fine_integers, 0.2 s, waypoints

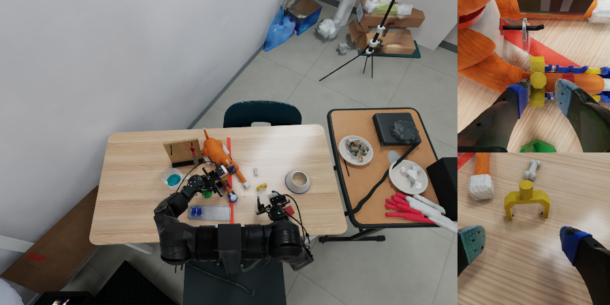R 283 -172 33, 87 31 -39, 33 -94 0, 69. L 353 36 45, 35 -53 -77, -85 -53 -2, 23. Camera -122 -6 1276, 46 1 -89, -2 -100 -1
28301,-17151,3303,-24392,-4178,-16088,6921,35346,3619,4540,23510,-13157,8578,2337

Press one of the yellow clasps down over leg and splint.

28298,-17142,3305,-24390,-4177,-16087,6991,35716,3581,4974,23490,-13060,8789,2371
